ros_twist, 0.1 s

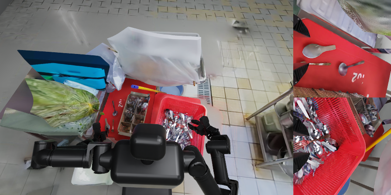R 319 -322 254, 58 48 -66, 64 -77 0, 31. L 280 370 142, 66 11 -74, 17 -99 1, 49. Camera -113 2 1386, 50 2 -87, 4 -100 0

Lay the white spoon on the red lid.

finished: true
